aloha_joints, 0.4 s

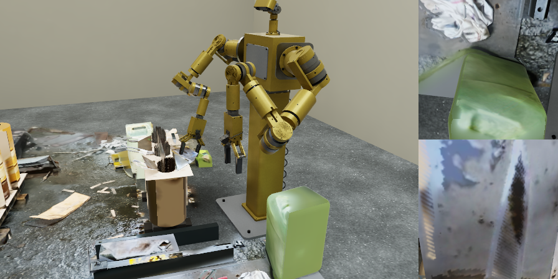R joints -53 73 26 -101 22 95 -24, 355 -159 363, 34 8 -94, 91 23 35, 90. L joints 37 53 -62 -111 -70 135 -66, 359 476 558, -2 1 -100, 1 -100 -1, 91. Camera 896 1678 1161, -32 -88 -34, -94 34 0
[0.641, 0.931, -1.085, -1.929, -1.217, 2.351, -1.145, 1.00, -0.917, 1.282, 0.447, -1.760, 0.389, 1.659, -0.427, 0.99]

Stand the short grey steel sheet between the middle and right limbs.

[0.643, 0.934, -1.083, -1.931, -1.216, 2.350, -1.150, 1.00, -0.918, 1.281, 0.448, -1.753, 0.388, 1.651, -0.427, 1.00]
